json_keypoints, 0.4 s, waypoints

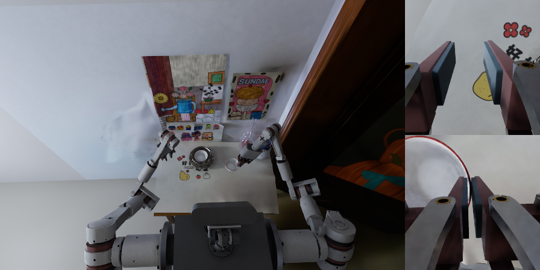R 465 -170 126, -1 27 -96, -11 -96 -27, 4. L 512 240 143, 12 7 -99, 58 -82 1, 25. Camera -84 49 1287, 55 -1 -84, -3 -100 -1
{"right": {"points": [466.5, -202.4, 241.2, 466.1, -158.8, 128.8, 463.4, -181.3, 122.6]}, "left": {"points": [497.9, 231.2, 261.8, 525.3, 221.2, 143.2, 499.2, 258.2, 142.7]}}

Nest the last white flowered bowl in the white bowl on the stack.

{"right": {"points": [527.2, -46.4, 241.9, 537.7, -15.7, 125.9, 529.3, -33.4, 122.2]}, "left": {"points": [498.0, 231.2, 261.9, 525.8, 220.6, 143.3, 498.8, 258.8, 142.8]}}
